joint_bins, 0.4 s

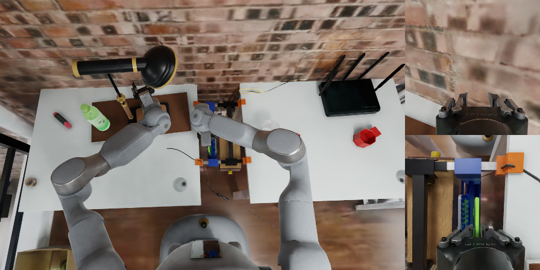R joints 11 84 -85 59 -18 32 -61, 521 -40 -38, -1 -9 -100, -1 100 -9, 15. L joints 3 -56 60 -72 -96 -10 -61, 771 277 143, 84 38 -38, 41 -91 1, 41. Camera 168 5 1148, 31 -1 -95, -4 -100 0

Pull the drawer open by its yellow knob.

147 119 136 150 145 126 109 37 128 128 128 128 128 128 128 105
